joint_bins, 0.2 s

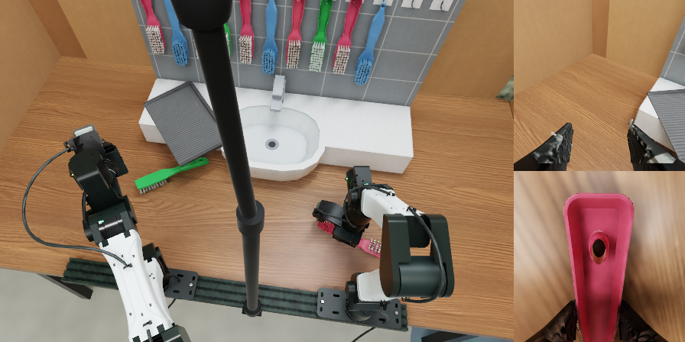R joints 8 81 33 -40 -5 -66, 192 -211 13, 3 9 -100, 96 -29 0, 26. L joints 34 28 34 -21 -1 0, 213 395 285, 79 55 -26, 57 -82 0, 45. Camera -210 -34 981, 51 7 -86, 13 -99 0

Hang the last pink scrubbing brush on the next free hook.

128 122 135 115 128 128 56 128 128 128 128 128 128 120
